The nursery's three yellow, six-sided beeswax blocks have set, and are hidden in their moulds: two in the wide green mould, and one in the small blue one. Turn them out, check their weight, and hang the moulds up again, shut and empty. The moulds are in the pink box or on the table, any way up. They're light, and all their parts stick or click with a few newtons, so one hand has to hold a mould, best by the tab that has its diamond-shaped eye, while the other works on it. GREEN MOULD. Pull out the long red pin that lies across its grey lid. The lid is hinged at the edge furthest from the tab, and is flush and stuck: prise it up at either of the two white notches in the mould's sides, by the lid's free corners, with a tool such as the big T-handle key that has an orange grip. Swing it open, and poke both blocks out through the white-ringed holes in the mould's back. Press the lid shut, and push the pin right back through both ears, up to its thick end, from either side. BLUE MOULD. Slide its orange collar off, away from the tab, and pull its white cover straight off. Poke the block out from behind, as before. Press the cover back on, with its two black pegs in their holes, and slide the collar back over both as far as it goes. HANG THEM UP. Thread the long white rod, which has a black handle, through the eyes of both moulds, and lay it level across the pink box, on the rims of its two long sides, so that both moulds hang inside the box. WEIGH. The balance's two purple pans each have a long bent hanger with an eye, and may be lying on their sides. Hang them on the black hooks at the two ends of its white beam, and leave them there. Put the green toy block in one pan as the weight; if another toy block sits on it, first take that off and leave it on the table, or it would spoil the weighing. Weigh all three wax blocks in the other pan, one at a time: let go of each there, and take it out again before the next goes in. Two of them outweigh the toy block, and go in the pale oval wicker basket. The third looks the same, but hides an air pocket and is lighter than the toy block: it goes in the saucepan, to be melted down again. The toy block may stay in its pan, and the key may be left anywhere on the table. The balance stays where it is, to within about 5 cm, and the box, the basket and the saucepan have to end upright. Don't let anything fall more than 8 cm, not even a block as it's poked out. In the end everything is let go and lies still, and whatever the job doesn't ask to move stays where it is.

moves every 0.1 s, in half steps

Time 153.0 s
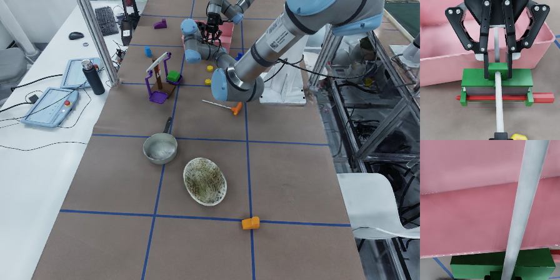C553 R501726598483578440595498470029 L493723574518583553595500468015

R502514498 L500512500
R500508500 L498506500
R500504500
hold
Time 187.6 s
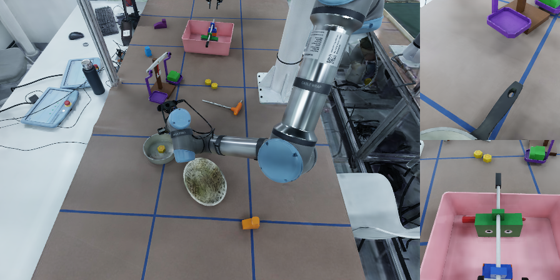C553 R508702668491583444401499514043 L459731438473582550588500548046

L620510677512494505500
L620512679512494507500
L620512679512494507500
L622512679512494507500
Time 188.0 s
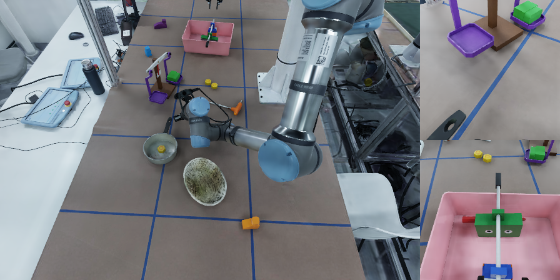C553 R508702668491583444401499514043 L471733458469579553587500549046

L622512679512494507500
L622514679512494505500
L622514679510494506500
L620512681510494506500
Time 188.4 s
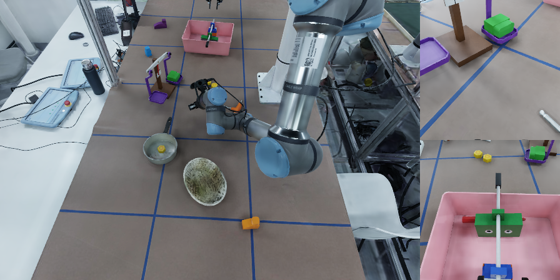C553 R508702668491583444401499514043 L487735482465575557586500552046

L620512681510494508500
L620512681512494507500
L620512681512494507500
L620512681512494507500
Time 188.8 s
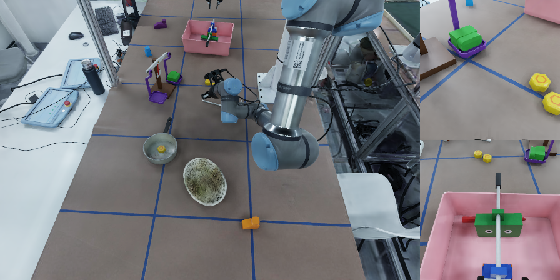C553 R508702668491583444401499514043 L500736501462571559584500554046

L609512663510496506500
L599510648510496506500
L571510603506496504500
L547506566
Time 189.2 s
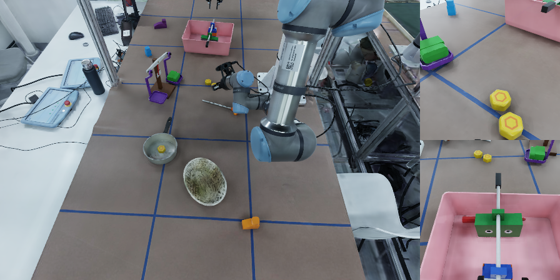C553 R508702668491583444401499514043 L513737522459567562583500555046

L526504535
L513504517
L506504508
L502504502
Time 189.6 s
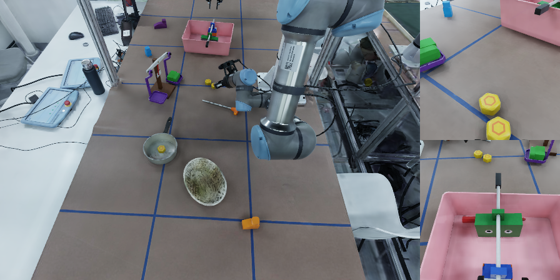C553 R508702668491583444401499514043 L516737525458567562583500556046

hold
hold
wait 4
L491512512
L481526525
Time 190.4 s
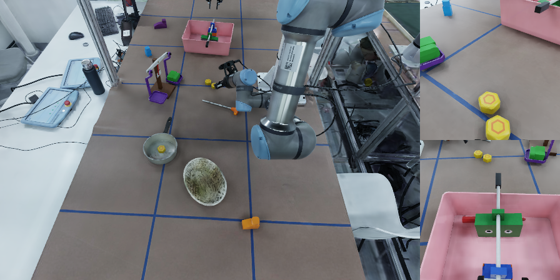C553 R508702668491583444401499514043 L516739525458567561583500556046

L472540539
L464550552
L466548550
L470544545
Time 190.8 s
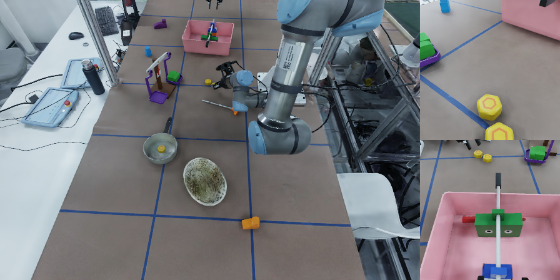C553 R508702668491583444401499514043 L512744530458567561583500556046

L474536539
L477530533
L485520523
L489512515
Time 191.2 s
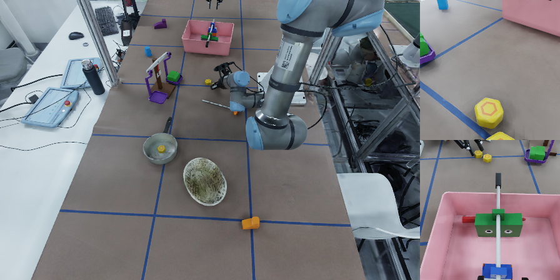C553 R508702668491583444401499514043 L510748534458567561583500556046

L494504508500502500460
L496500506500502500460
L496498504500502500460
L498498502
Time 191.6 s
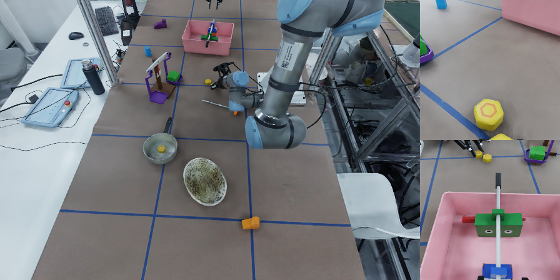C553 R508702668491583444401499514043 L509749535459567562583500555036

L498498502500500500464
L498498500502500500464
L500498500502500500464
hold
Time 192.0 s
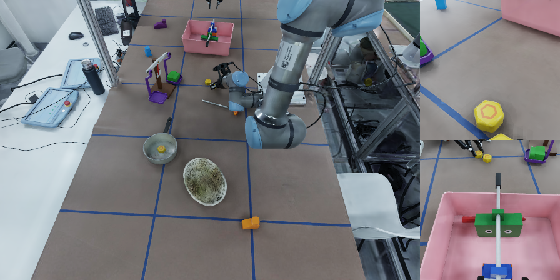C553 R508702668491583444401499514043 L509749535459567562583500555036

hold
hold
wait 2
L498478496
L494454496
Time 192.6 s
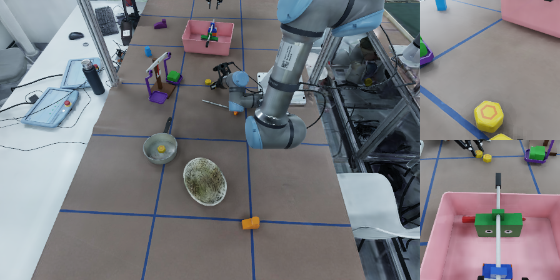C553 R508702668491583444401499514043 L509748535459567562583499555036

L461444478
L426440459498502500490
L389444437
L360450420498504500490
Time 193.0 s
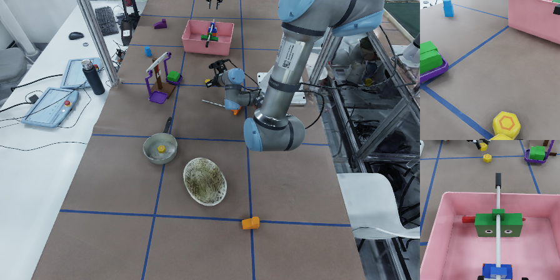C553 R508702668491583444401499514043 L504742532459567562583499555036

L344452411
L334452405500506500490
L327456399
L325456398500506500490
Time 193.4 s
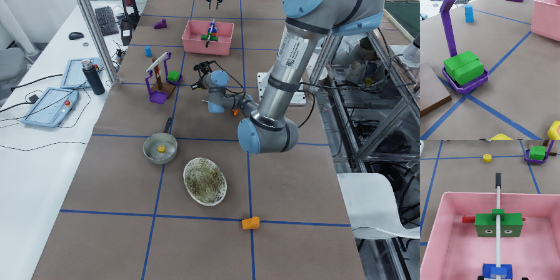C553 R508702668491583444401499514043 L485737521461567563584500554036

L325454400500506502490
L323452400500506502490
L323452400500506502490
L323452400500506500490
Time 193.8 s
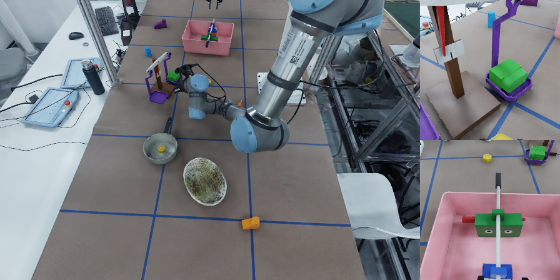C553 R508702668491583444401499514043 L463732509462567563586500552036

L326454404
L328456405500506500490
L355482438
L381508471
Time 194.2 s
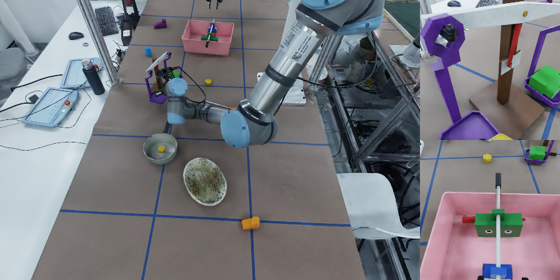C553 R508702668491583444401499514043 L441727497463567564587500550036

L416532502
L441548523
L463550526
L477550523
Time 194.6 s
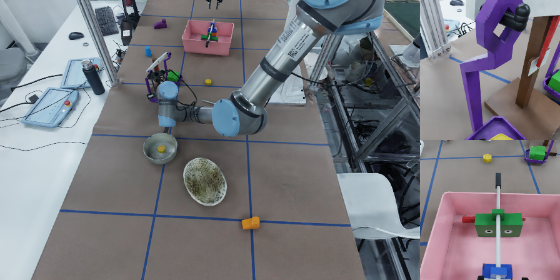C553 R508702668491583444401499514043 L432732497464567564587500549036

L489538517
L497526512
L498514510500502500514
L500506508500502500510
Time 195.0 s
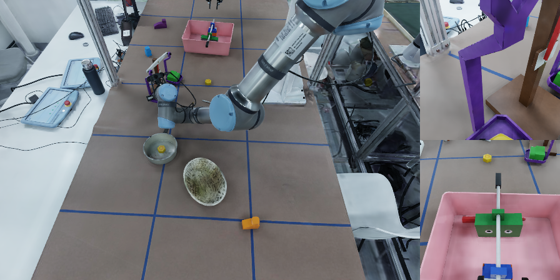C553 R508702668491583444401499514043 L431736498464567564587500549036

L502502508500502500510
L502500506500500500510
L502500506500500500507
L502500504
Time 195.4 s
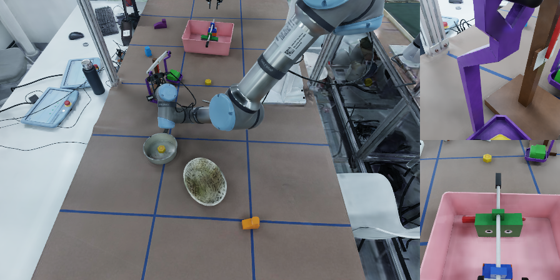C553 R508702668491583444401499514043 L431736499464567565587500549046

hold
hold
hold
hold
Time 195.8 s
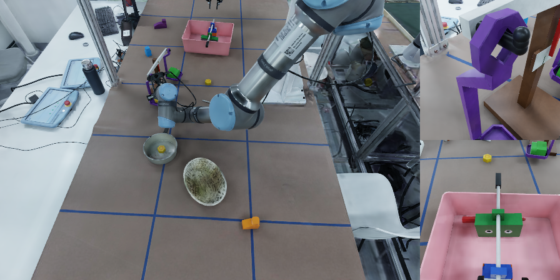C553 R508702668491583444401499514043 L431736499464567565587500549046

hold
hold
L505490486
L511480475
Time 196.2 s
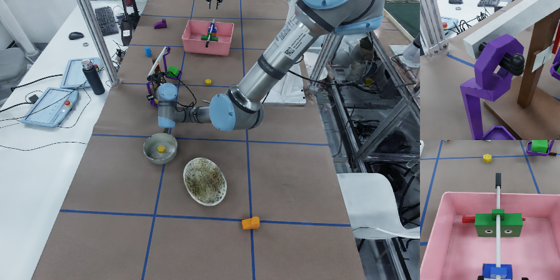C553 R508702668491583444401499514043 L431736499464567565587500549046

L518468465
L520458457
L520454453
L522452453
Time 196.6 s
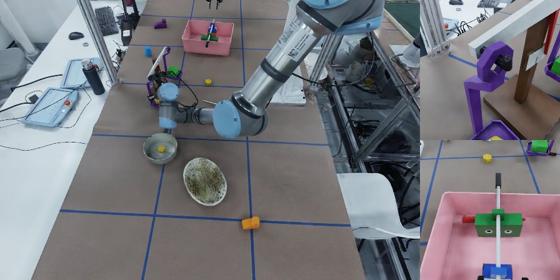C553 R508702668491583444401499514043 L434731495464567565587500549046

L516464463
L511474474
L503484484
L500490490
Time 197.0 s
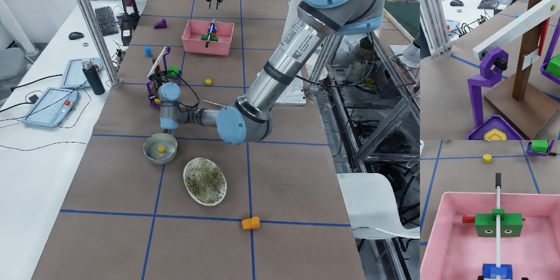C553 R508702668491583444401499514043 L436728492464567565587500549046

L498494494
L498496496
L498498496
hold
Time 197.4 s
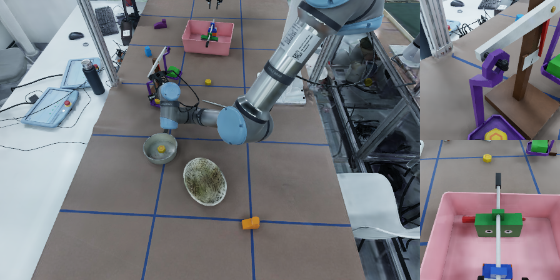C553 R508702668491583444401499514043 L436727491464567565587500549046

hold
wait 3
L496526504
L494550508502500502500
L487572523
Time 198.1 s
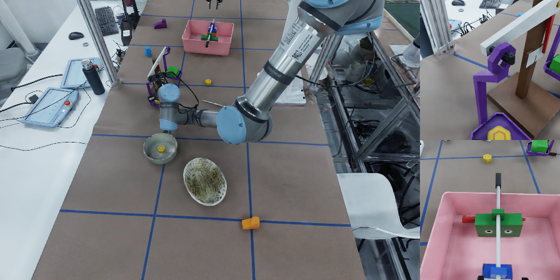C553 R508702668491583444401499514043 L435729490463567564587500549046

L484586537
L480582545
L478572549
L480556547
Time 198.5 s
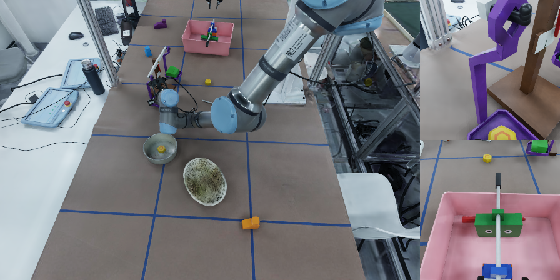C553 R508702668491583444401499514043 L432739495463566565587500549046

L484544543
L489528532
L495518524
L499510516502498500460
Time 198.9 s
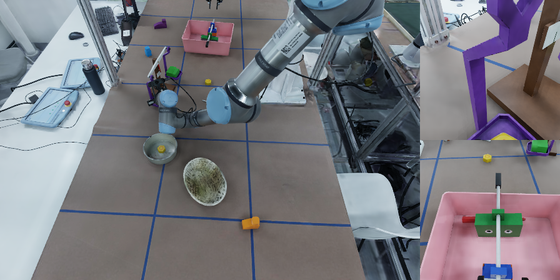C553 R508702668491583444401499514043 L430744498463566565587500550046

L501506512502498500460
L502502510502500500460
L502502508
L504500506500500500464
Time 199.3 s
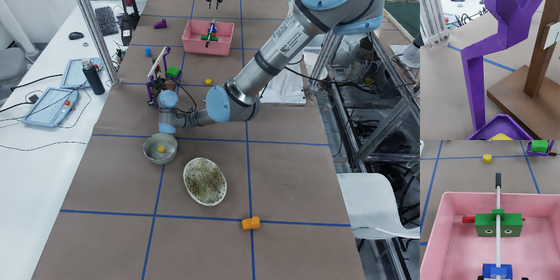C553 R508702668491583444401499514043 L430744499463566565587500550036

L504500504500500500464
L502500502500500500464
hold
L500502496
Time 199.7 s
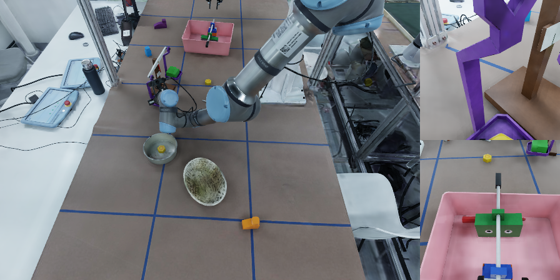C553 R508702668491583444401499514043 L431744500463566565587500550036

L500502496
L500502496
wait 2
L500478498
L500454498
L500432496
L498412494
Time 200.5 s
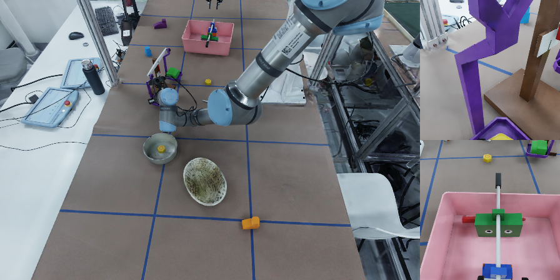C553 R508702668491583444401499514043 L431741499463566565587500550036

L505406482
L513402471
L526406449
L537412430
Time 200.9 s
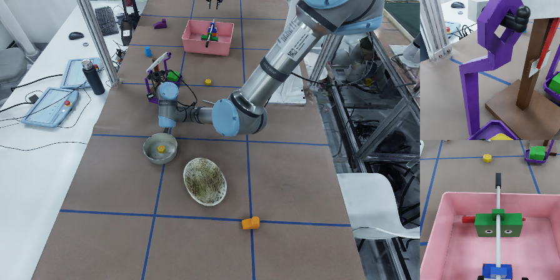C553 R508702668491583444401499514043 L433730496463566565587500550036

L554436398498496498490
L569456373496494498490
L581478348494492496490
L591492330494490496490
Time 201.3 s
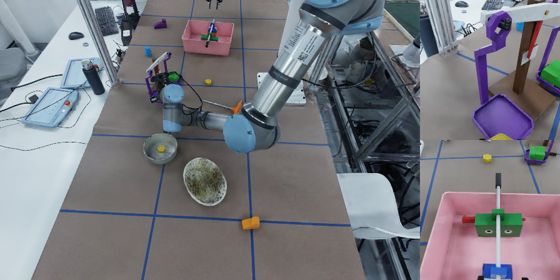C553 R508702668491583444401499514043 L441724482462567564586500551036

L596500320494490496490
L600504313494490494490
L600506311492490494490
L602506309492490494490
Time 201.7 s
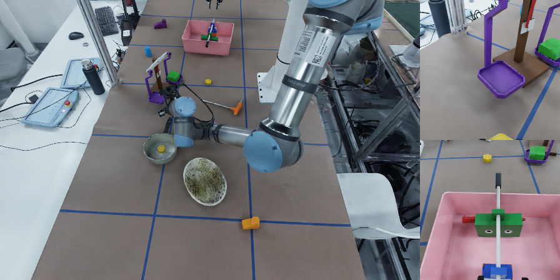C553 R508702668491583444401499514043 L453725460461570560584499555036

L602506309492488494490
L604508309494488496490
L604506309494488496490
L602508309494490496490
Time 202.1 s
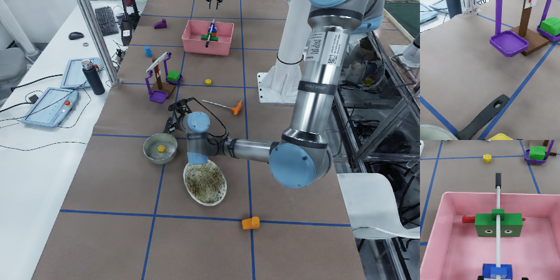C553 R508702668491583444401499514043 L466727436460573556581499559036

L602508309494490496490
L602508309494490496490
L604508309494490494490
L604508309494490494490
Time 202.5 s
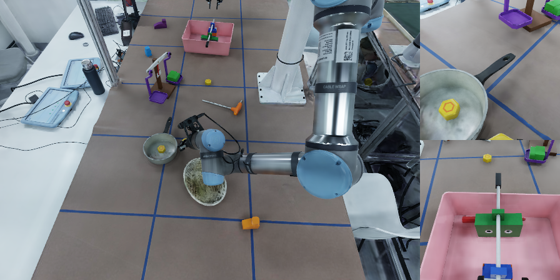C553 R508702668491583444401499514043 L476728416459575552578499562036

L604508309494488494490
L604508309492488496490
L591530334494490496490
L578552356494492496490
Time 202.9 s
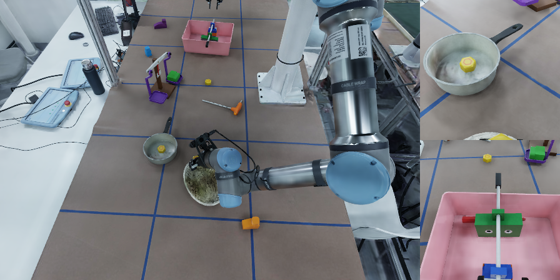C553 R508702668491583444401499514043 L490730391459578548575500566036

L552576402496494498490
L533594438
L519588467
L507578486
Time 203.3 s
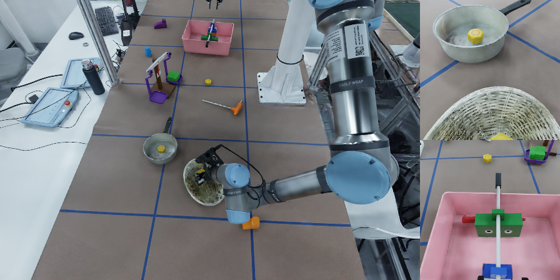C553 R508702668491583444401499514043 L496740381459579545574500567036

L502552498
L500532502
L498516502502500500514
L498508504502500500510
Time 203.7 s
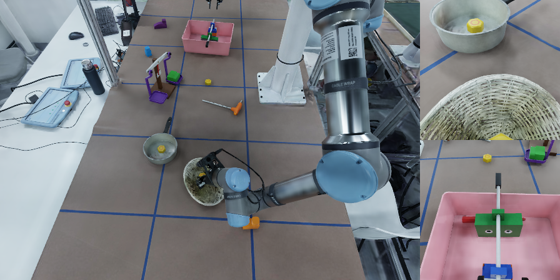C553 R508702668491583444401499514043 L496745380459579545574500568035

L496504504502500500511
L496502504500500500510
L498500502500500500507
hold
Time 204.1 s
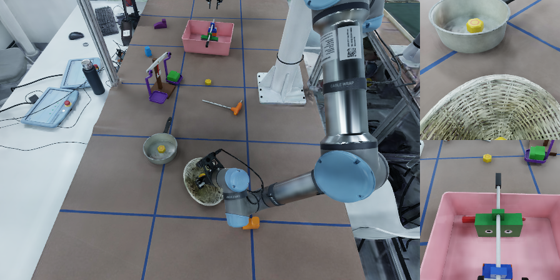C553 R508702668491583444401499514043 L496745381459579546574500568046

hold
hold
hold
hold
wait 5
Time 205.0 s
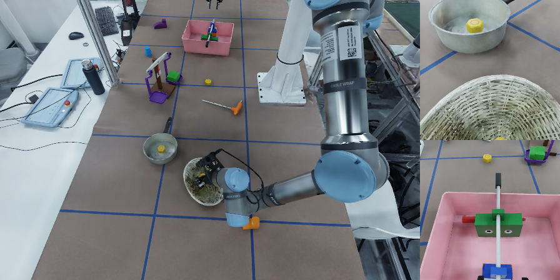C553 R508702668491583444401499514043 L496745381459579546574500568046

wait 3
L502470498
L504438494
L508406504
L513386513
L515408565502500502500
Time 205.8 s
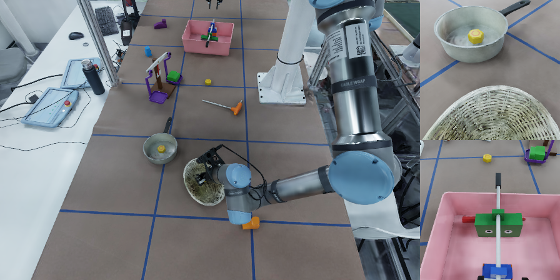C553 R508702668491583444401499514043 L497736381459579546574500568046

L515434611502498504500
L517466657504496504500
L516488687504496504500
L517500705504494504500
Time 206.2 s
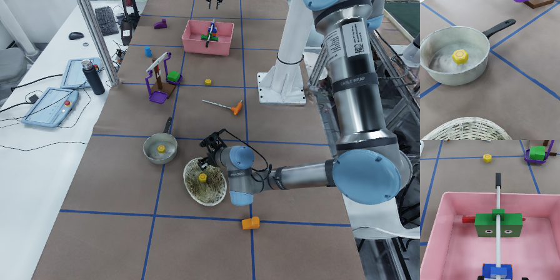C553 R508702668491583444401499514043 L498730397457577546573500568046

L519506713504494506500
L518510719506494506500
L518510723506494506500
L520510725506494506500
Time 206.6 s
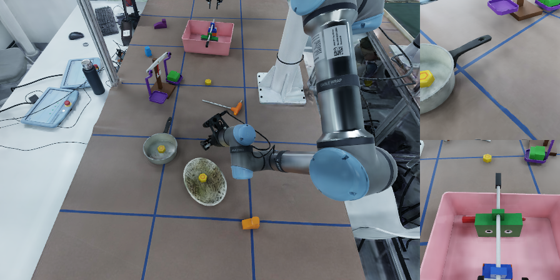C553 R508702668491583444401499514043 L500731419454576546571500570046

L520510725506494504500
L520510725506494504500
L520510725506496504500
L520510725506496506500
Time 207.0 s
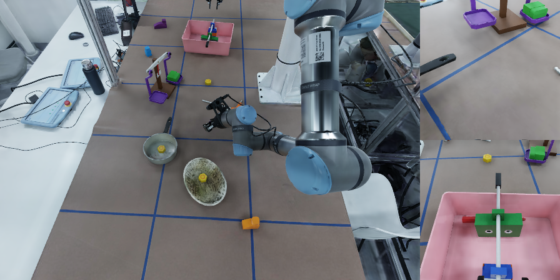C553 R508702668491583444401499514043 L502733449451574547569500572046

L520510723504496506500
L520510723504494506500
L520510723504494506500
L520510725506494504500
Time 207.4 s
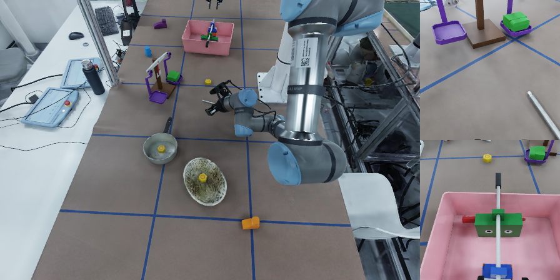C553 R508702668491583444401499514043 L504734476448572547568501573046

L520510725506494504500
L520512723506494504500
L520512723506494504500
L520512723504494506500
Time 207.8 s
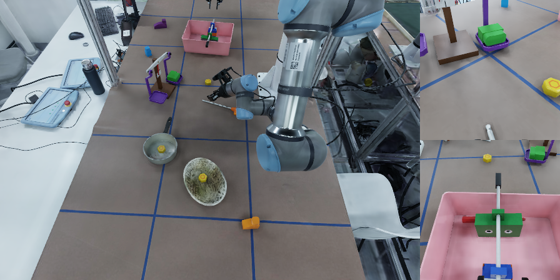C553 R508702668491583444401499514043 L506736502446569548566500575046

L520512721504494506500
L517510701504496504500
L516508683504496504500
L512506632
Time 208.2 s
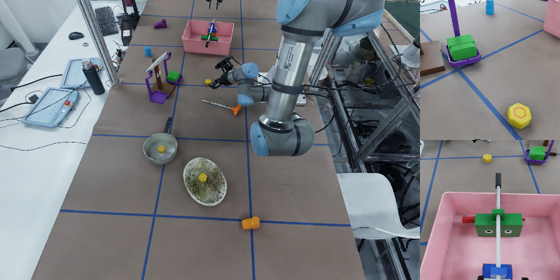C553 R508702668491583444401499514043 L507737524444568548565500576046

L510502586
L506502550
L505500526
L505500514
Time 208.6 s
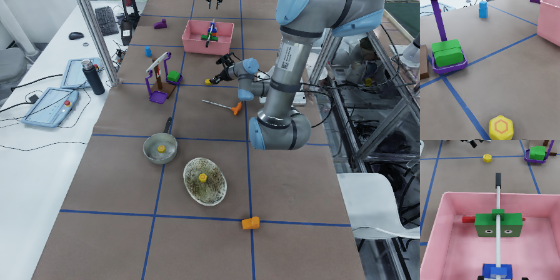C553 R508702668491583444401499514043 L508738534443567548564500577046

L504500508
L502500504
hold
hold
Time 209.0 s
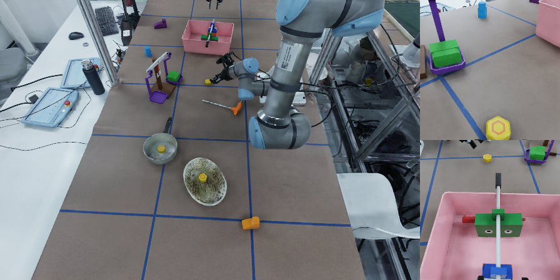C553 R508702668491583444401499514043 L508738535443567548564500577046

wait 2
L488514509
L477526519
L463542530
L452550538
L452550538
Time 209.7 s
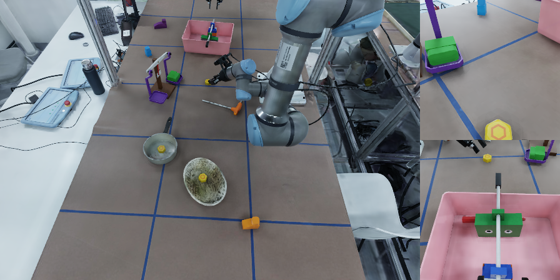C553 R508702668491583444401499514043 L505742538443567548564500577046

L455544534
L463536528
L469530523
L477520517
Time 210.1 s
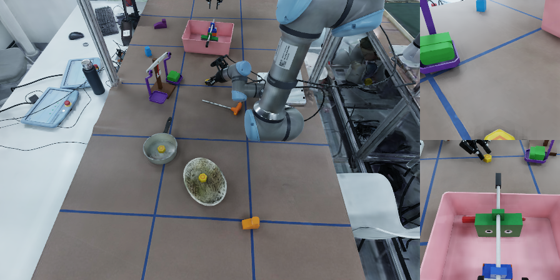C553 R508702668491583444401499514043 L501747542443567548564500577046

L484512511
L488506507500502500460
L492502502500502500460
L494500502500502500460
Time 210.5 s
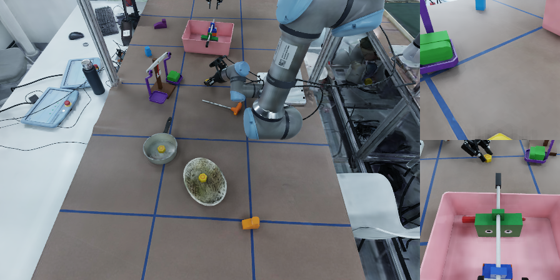C553 R508702668491583444401499514043 L500749543443567548564500577046

L496498500
L496498500500500500464
L498498500500500500464
L498498500500500500464
